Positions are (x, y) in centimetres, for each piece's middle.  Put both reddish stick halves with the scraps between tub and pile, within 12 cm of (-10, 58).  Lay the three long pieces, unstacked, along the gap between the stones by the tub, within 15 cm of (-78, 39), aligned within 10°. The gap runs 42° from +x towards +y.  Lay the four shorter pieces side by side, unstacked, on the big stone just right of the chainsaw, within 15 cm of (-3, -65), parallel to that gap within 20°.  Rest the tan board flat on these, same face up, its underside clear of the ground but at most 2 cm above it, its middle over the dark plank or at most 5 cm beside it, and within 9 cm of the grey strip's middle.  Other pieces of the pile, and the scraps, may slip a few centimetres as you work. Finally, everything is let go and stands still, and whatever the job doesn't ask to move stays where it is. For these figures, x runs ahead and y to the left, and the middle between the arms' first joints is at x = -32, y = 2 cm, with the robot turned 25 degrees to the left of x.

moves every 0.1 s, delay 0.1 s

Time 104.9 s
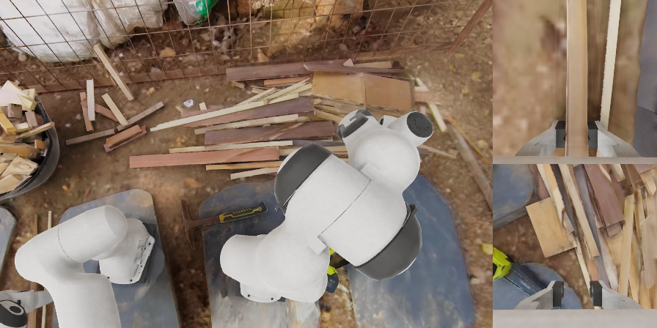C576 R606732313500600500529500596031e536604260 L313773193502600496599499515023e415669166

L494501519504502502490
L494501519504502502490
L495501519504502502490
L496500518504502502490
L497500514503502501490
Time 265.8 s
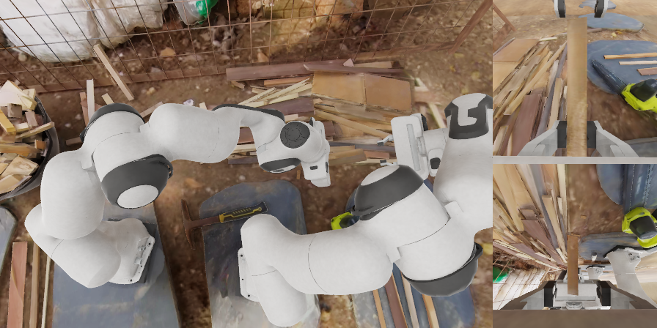C576 R603711309414551497504500400048e570619253 L566723309550586502504500400020e443628287

R502500501
R502499501
R502499501
R502499501
hold
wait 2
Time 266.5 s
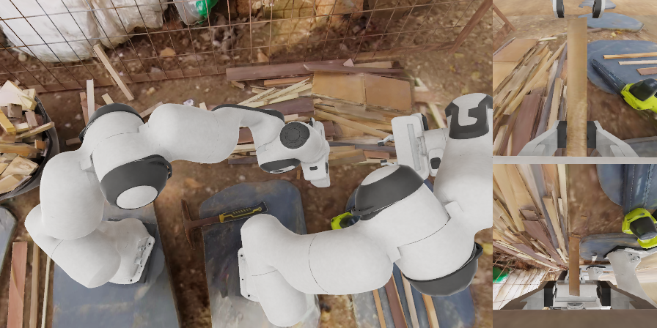C576 R604711309414551497503500400048e570619253 L566723309550587502504500400020e443627287

hold
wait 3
R489505500
R480510500
R478511500
R475513501
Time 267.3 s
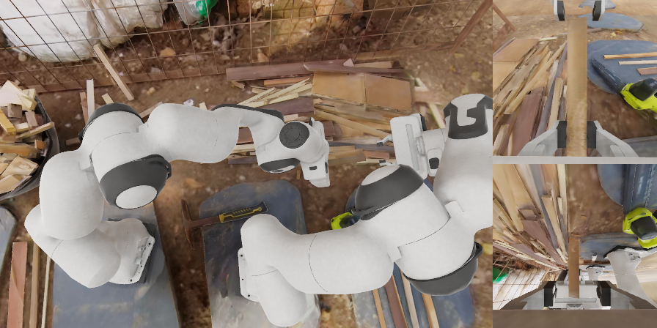C576 R603712309414550496504500400048e570619253 L566723309550587502504500400020e443627287

R475511500
R477508500
R480504499
R482502499502502498500
R483500498503502498500
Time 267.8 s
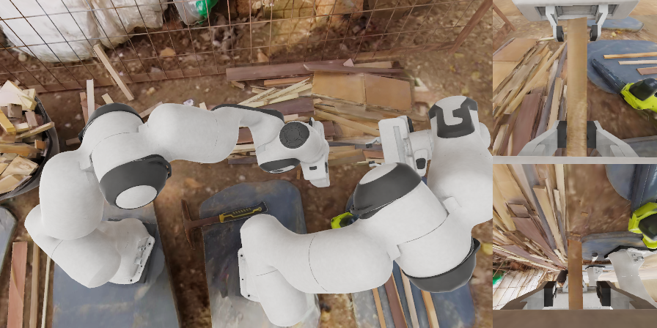C576 R597717310413549495505498400048e570619254 L566723309550587502504500400020e443627287

R483499498503502498500
R482498499503502498500
R482498499503502498500
R483498499503502498500
R486497499503502498500
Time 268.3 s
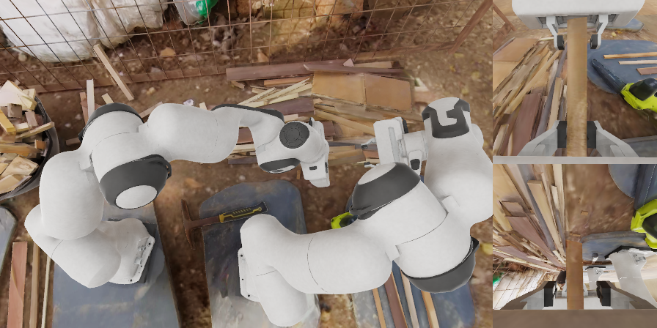C576 R594719310413549494505497400048e569619254 L566723309550587502504500400020e443627287

R488496500503502498500
R490495500504502498500
R491494500504502498500
R491494500504502499500
R490494500504502499500
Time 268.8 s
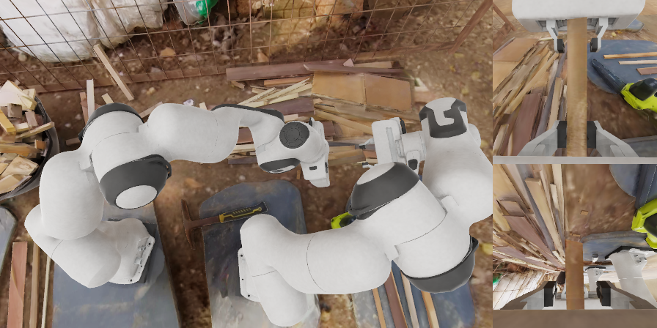C576 R593720310413550495505498400048e568618254 L566723309550587502504500400020e443627287

R491495498503501499500
R493496497
R495498497
R498500499
hold
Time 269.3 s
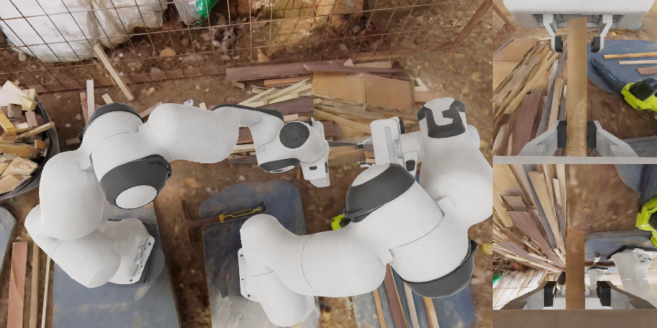C576 R591718309414551497504500400048e565615253 L566723309550587502504500400020e443627287

R502503500
R503503501
R503502501
R502502501
R502502502
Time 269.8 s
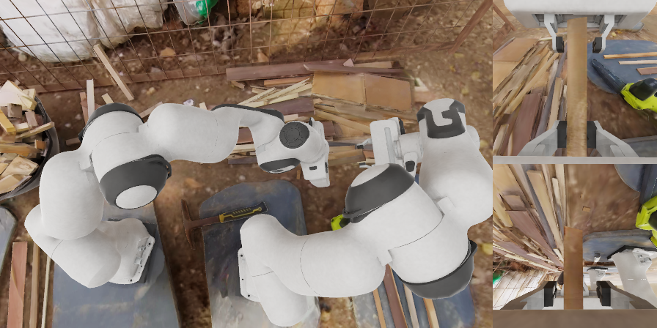C576 R590718309414551497503500400048e565615252 L566723309550587502504500400020e443627287

R502502502
R502502502
R502502502
R502502502
R502501502
R501500502500500500460
R501499501500500500460
R500499500500500500467
R499499499499500500481
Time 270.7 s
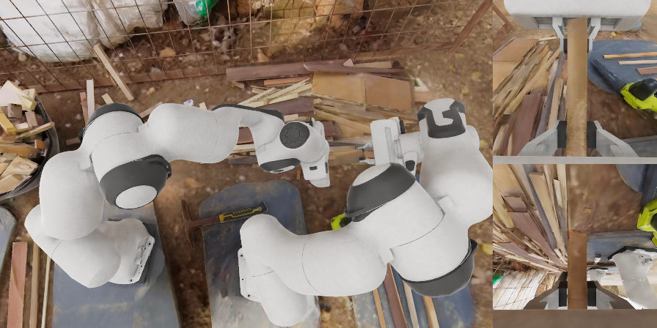C576 R591718310414551498503501400020e566616253 L566723309550587502504500400020e443627287

R499499498499500500481
R500499498499500500481
R499499498
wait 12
L500501501500500500526
L500501501500500500526
L500501501500500500525
L500502499500500500505
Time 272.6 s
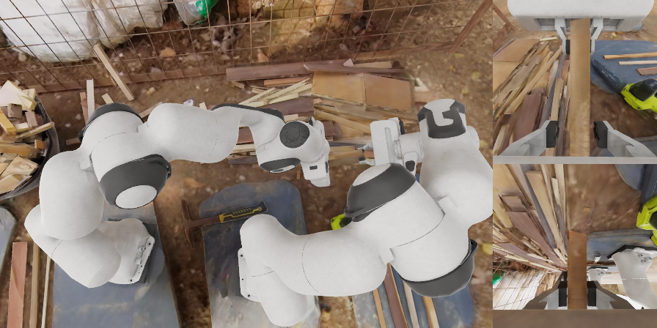C576 R591718309414550497503500400020e566616253 L566723309550587502504500400044e443627287

R501499502 L500503498
R501499502 L500502497
R501499502 L500502497
R501499502 L501501498
R501499502 L501500498
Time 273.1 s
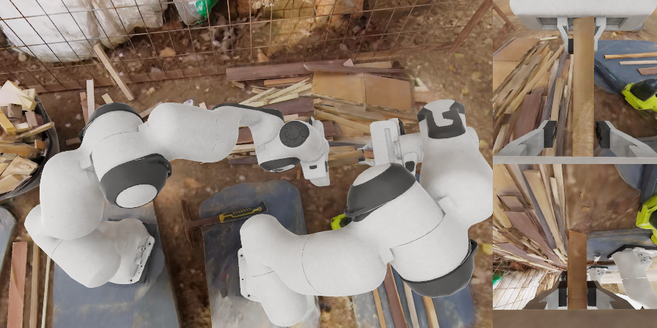C576 R591718309413550497503499400020e566616253 L566723309550587502504500400045e443627287

R516499501 L493487498
R531499501 L484474498
R531500501 L483474499
R537501494502502499490 L470469500500500503500
R541503487503503499490 L458468500500499506500
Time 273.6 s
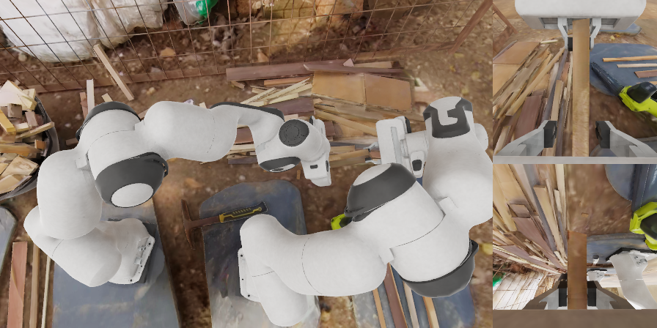C576 R596716309416554497504500400020e566616252 L566719309552586501504499400045e441625287

R545504480504504498490 L449466499500499508500
R536505484504503500490 L455473498501500507500
R534504479505503498490 L450479497502500509500
R532504475506502497490 L445485497501500511500
R534503469507503494490 L440487497501500512500
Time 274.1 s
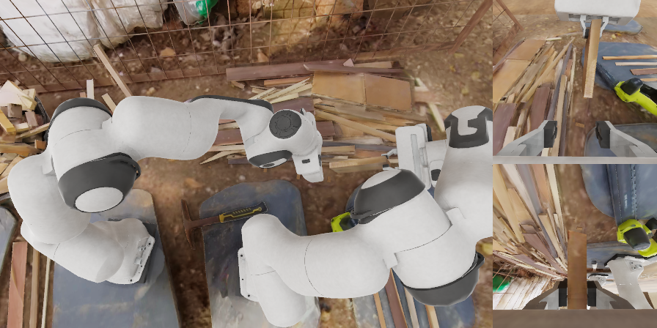C576 R609715303419559502498501400020e568617250 L555710310546589502507498400045e432617284

R527503475507502495490 L450490498501501510500
R528500473507503494490 L447490499501500510500
R528498471508503493490 L445491499501500511500
R531496467508503491490 L439491498501500512500
R524497473507502492490 L449493499501500510500
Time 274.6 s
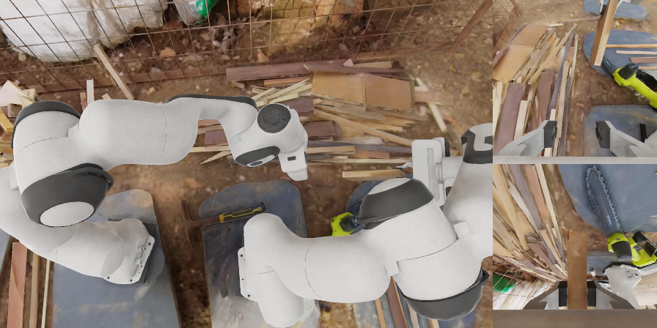C576 R619715293424564509494508400020e569616245 L541707311536593501509498400045e423609278

R524497470507503492490 L447493499502500509500
R524498468508503491490 L445494499502499509500
R526499464509503490490 L439494500501499510500
R519500470507502493490 L448495500502499509500
R516501466508503492490 L446495501502499509500
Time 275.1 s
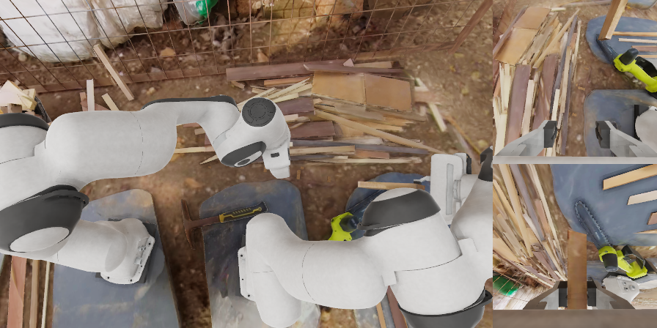C576 R630713282432571518491516402020e568614241 L526705312528596500512497401045e417603269

R515502464508503491490 L445496500502499508500
R517502460510503490490 L440496500502499508500
R511501468508502492490 L449497500502500507500
R510502466509503492490 L447496501503499507500
R509503464510503491490 L445496502502499507500
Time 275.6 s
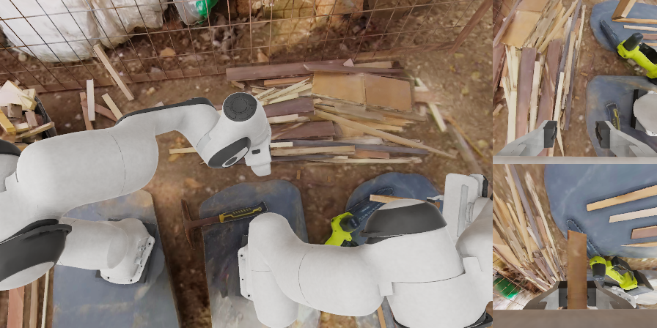C576 R637713269441577524490523403020e566612236 L512704313520598500514497401045e413599257

R510504460512504490490 L440496503502499508500
R507504469510504492490 L449497503502499506500
R505504467511504492490 L448496503502499506500
R504505465512504491490 L447496501502499505500
R504506461513504490490 L441497501501499506500
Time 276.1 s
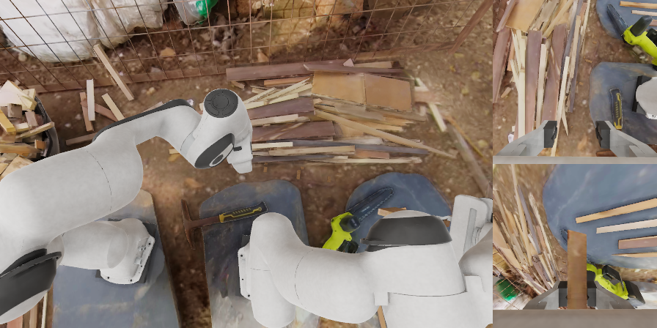C576 R641714255449580532491532406020e564611231 L497703315514599500516498401045e411598247

R502505469511504492490 L452497500501499504500
R501506467511504492490 L451496499501499504500
R500506466512503491490 L450496498501499504500
R500508461513503489490 L445496498500499505500
R499506469511503491490 L454496497500499503500
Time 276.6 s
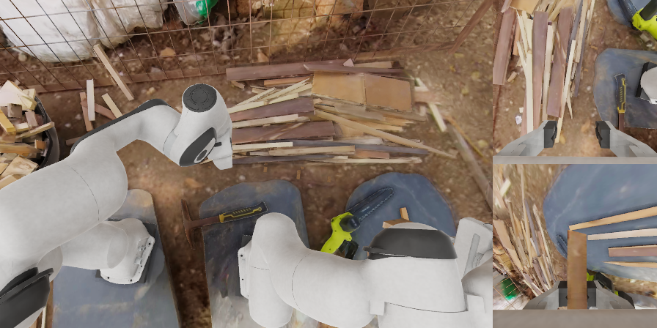C576 R642716241458581541492542409020e563610226 L482703318508600500519499402045e408598238

R497507466511503491490e496498492 L453496497501499503500
R496508465512503491490e497499491 L451496496501499503500
R496509461512503489490 L446497496500499504500
R497508471510503491490 L455497495500500503500
R497509469510503491490 L459496495500500503500
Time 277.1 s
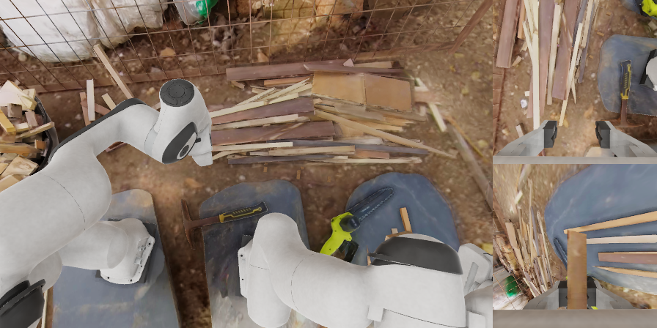C576 R641718226466580550496552415020e562609222 L467703320503600500522499402045e405598232

R497509467511502491490 L463496495
R498511461512502489490 L463497496501500503500
R499510468511502491490 L469497496501500503500
R499513465511503492490 L476498495501501503500
R500515464512502492490 L482498495501502502500
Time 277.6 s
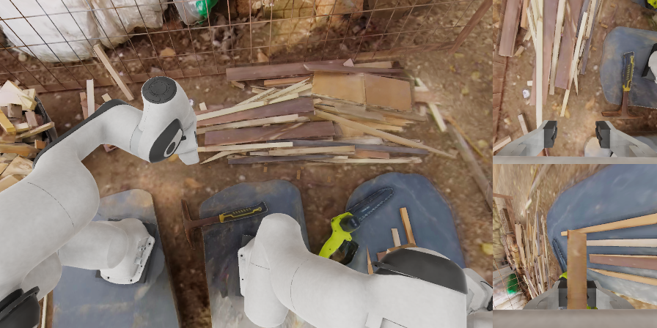C576 R640719213474578557501559420020e561609218 L458703320502600499525498403045e404599228

R500517460513501491490 L485498496501502502500
R502515469512501493490 L486498496501502502500
R503517466512501493490 L486498496501502502500
R505519464513500492490 L487498496501502502500
R506520462513500492490 L490498497
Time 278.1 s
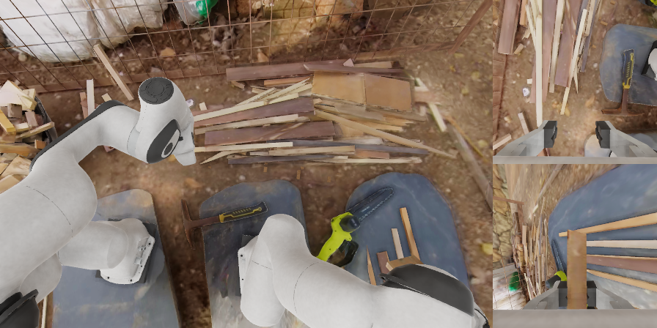C576 R637722200481574564506566425020e562612212 L456703319501600499524498403045e403599226

R506528466512500493490 L494498499
R507533473510501494490 L498499500
R508535482509501495490
R509528491507501497490 L502501502
R509525495506501497490 L502502502
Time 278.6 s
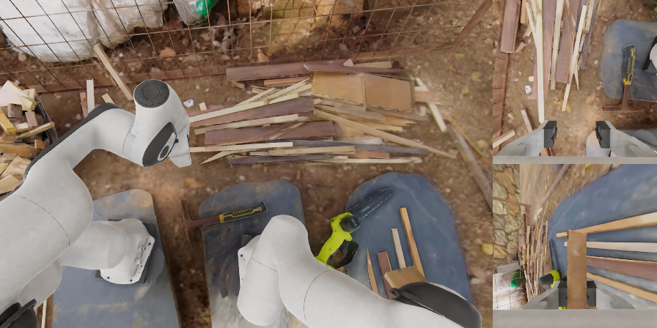C576 R636730190485570570510572431020e566617205 L453702319500600500523500403045e403600223

R509522497505501497490 L502502501
R509520498504501497490 L502502501
R508520497504501497490 L502502501
R508517497503502497490 L503502501
R508518497503502497490 L503502501
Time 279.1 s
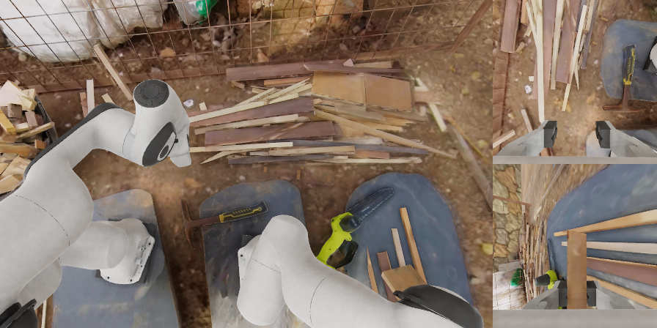C576 R636735190484568571511573432020e569620204 L453702319500600500523500403045e403600223

R508518497503502497490 L502502501
R508519498503502497490 L503502501
R509519498503502497490 L503501501
R509517498503502497490 L503500501
R509515498503502497490 L503499502
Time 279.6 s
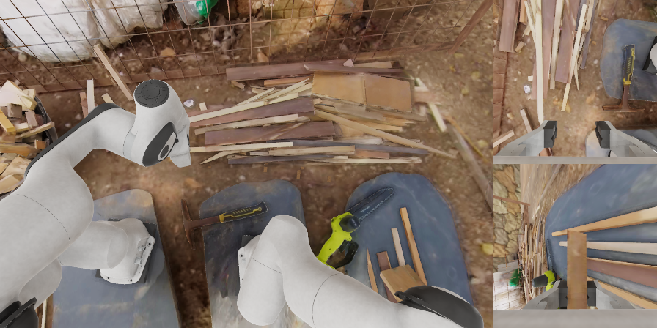C576 R636738189484569571511573432020e571622203 L453702319500600500523500403045e403599223

R509512498503502497490 L502499502
R509511498503502497490
R507509498503501498490
R504507498
R502504498
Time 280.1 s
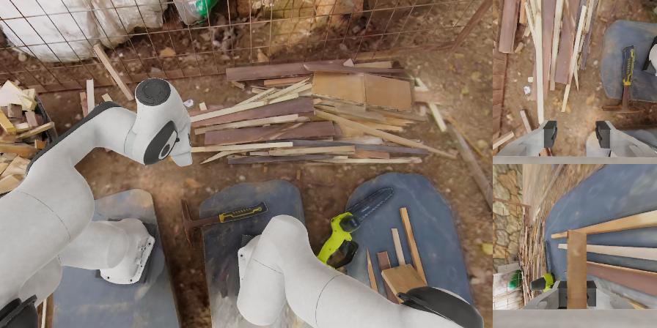C576 R638740189486568572511574433020e572624202 L454702319500600499522499403045e403599224

hold
R499497500
R499496501
R498496502
R498496502
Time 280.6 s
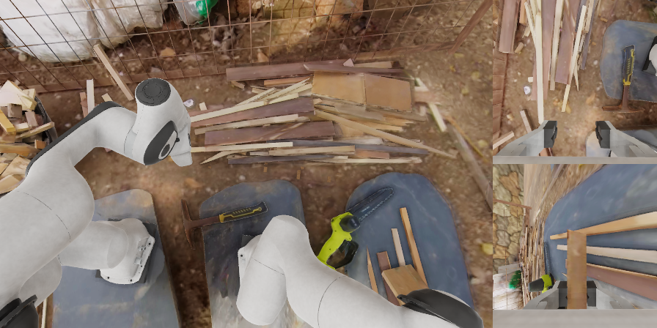C576 R639742188487567573512574434020e573626201 L454702319500600499522499403045e403599224

R498497502
R498497501
R498497501
R498497500
R499497500
R499497500499501500540
R499498500499501500540
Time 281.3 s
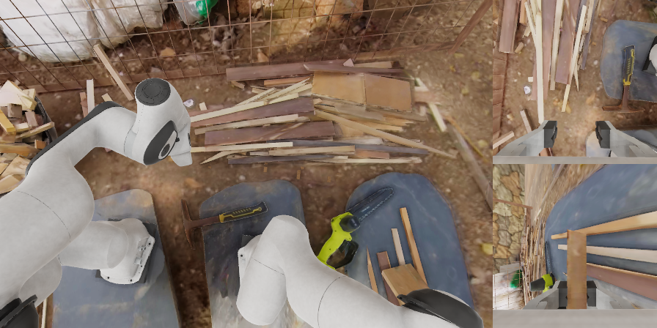C576 R639741189486566574512575435021e573625201 L454702319500600499523499403045e403599224

R498498500499501500540
R498500501500501500534
R497502501500501501516
R497502501500500501510
R498502501
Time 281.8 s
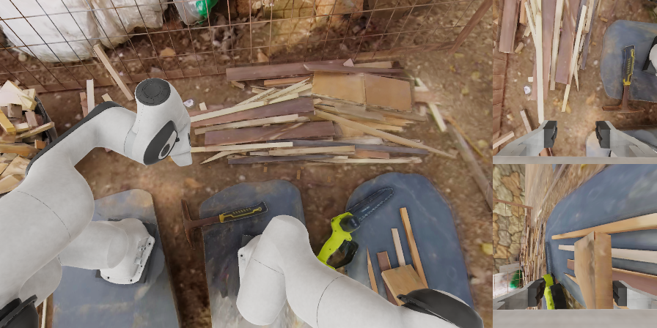C576 R639740189487567573512575435079e573625201 L454702319500600499523499403045e403599224

R499502501
hold
R501512497498500500500
R502523493
R503533489495500499500
R504541487493500499500
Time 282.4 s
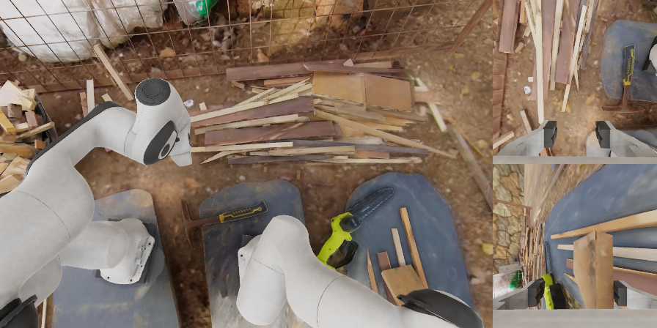C576 R638742188487567573511574434079e573625201 L454702319500600499523499403045e403599224

R504545487492499498500
R504546489492498498500
R504543491492497498500
R505539493493497498500
R506533495494497498500
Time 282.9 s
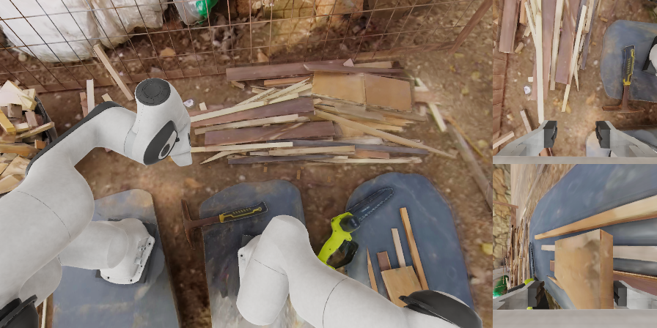C576 R638754185489573567510568427079e576630200 L454702319500600499523499403045e403599224

R506528496496497498500
R506521497497497498500
R506516497498497498500
R508512493499497498500
R508511489499497498500
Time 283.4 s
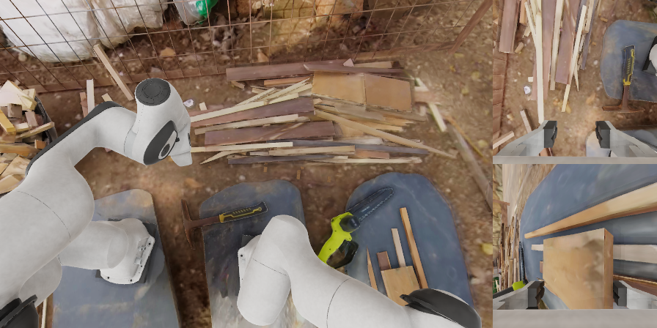C576 R637760184489576564510565425079e578632200 L454702319500600499523499403045e403599224

R509510485499497498500
R509511482499497498500
R509511480499497498500
R509511480500496499500
R508511480501496499500
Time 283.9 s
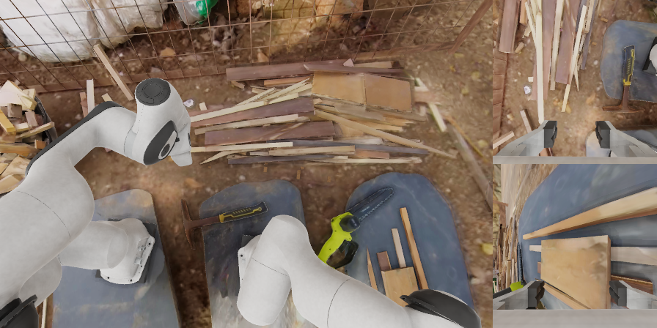C576 R639760181490577563510564424079e578633199 L454702319500600499523499403045e403599224

R507511480501496500500
R507503476500496500500
R507493474499496500500
R506475476495495499500
R505459479490495499500
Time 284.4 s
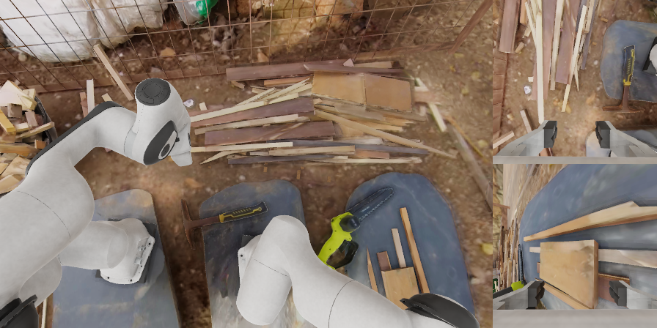C576 R640758176492577564510564424079e578633198 L454702319500600499523499403045e403599224

R503442487485496498500
R501428495480497498500
R498431501480497499500
R495439505481498499500
R493463505486498500500
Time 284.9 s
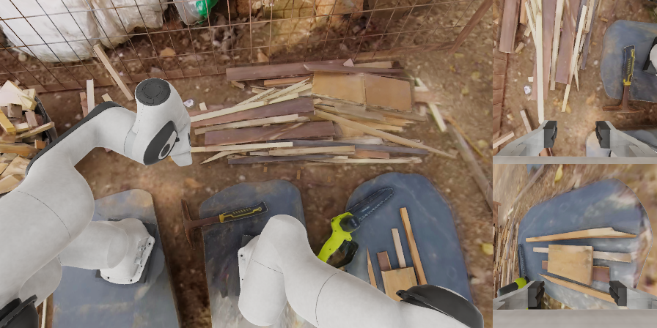C576 R643737171493586551515551415079e571622204 L454702319500600499523499403045e403599224

R493485501491499500500
R493501497494499501500
R495509494495499502500
R497509493496499502500
R500507494496498502500
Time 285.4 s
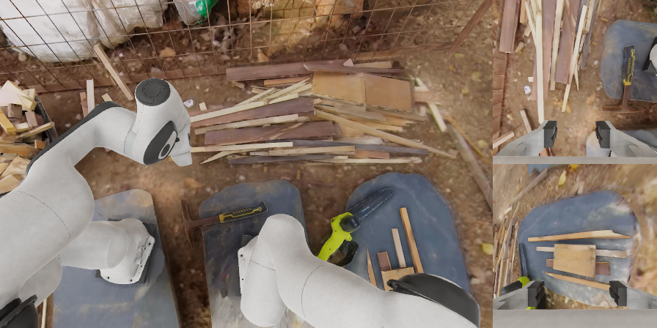C576 R641729173495589545515545412079e565614209 L454702319500600499523499403045e403599224

R502505495496498502500
R503504496497499501500
R503504498
R503503498
R502503498
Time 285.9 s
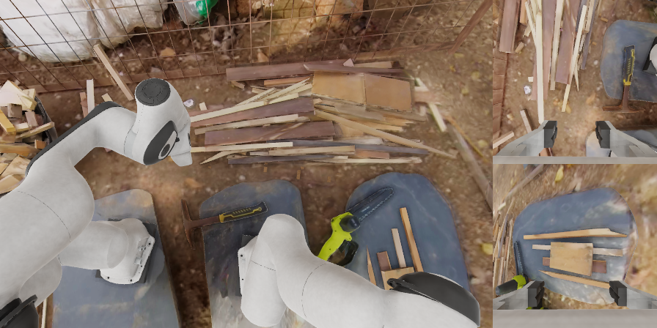C576 R641730172493591541516542411079e565615209 L454702319500600499523499403045e403599224

R502501498
R502500498
R502499499
hold
hold
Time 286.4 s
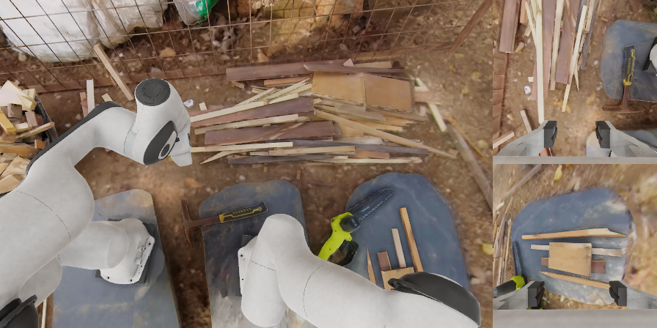C576 R641730172493591541516542411079e566615209 L454702319500600499523499403045e403599224

hold
hold
hold
hold
hold
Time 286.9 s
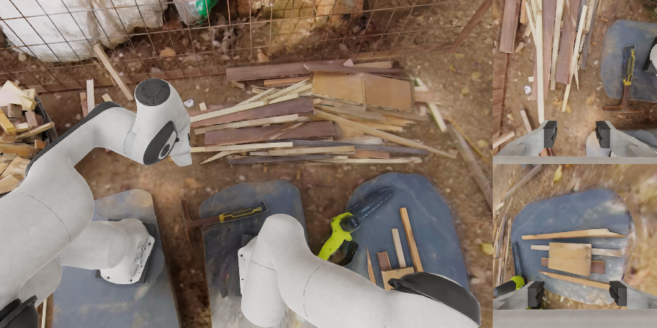C576 R642730171493591541516542410079e566615209 L454702319500600500523500403045e403599224

hold
hold
hold
hold
hold
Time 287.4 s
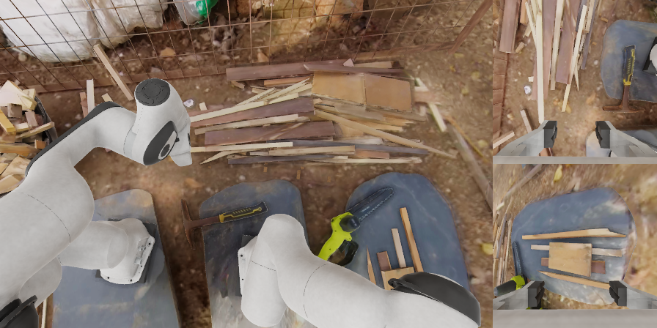C576 R642730172493591541516542411079e566615209 L454702319500600500523500403045e403599224

hold
hold
hold
hold
hold
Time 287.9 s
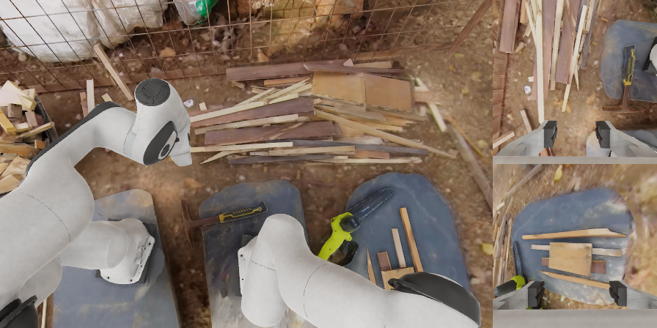C576 R641730172493591541516542411079e566615209 L454702319500600500523500403045e403599224

done
